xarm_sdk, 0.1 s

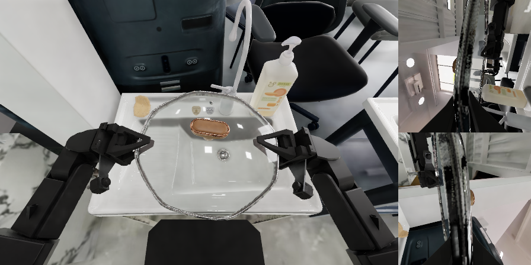R 395 -104 229, 5 94 35, 1 -35 94, 10. L 394 140 228, -5 -96 29, -1 -29 -96, 13. Base. Camera 217 26 568, 51 0 -86, 0 -100 0
right.set_servo_cartesian([394.7, -103.8, 229.3, 69.5, -1.4, 177.3])
right.set_gripper_position(84)
left.set_servo_cartesian([393.6, 139.8, 228.2, -73.4, 0.1, 177.1])
left.set_gripper_position(109)
base.move(0.0, 0.0, 0.0)

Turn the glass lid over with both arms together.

right.set_servo_cartesian([393.7, -98.2, 233.4, 69.3, 0.1, 178.2])
right.set_gripper_position(1)
left.set_servo_cartesian([395.4, 146.1, 215.6, -75.5, -0.2, 177.6])
left.set_gripper_position(0)
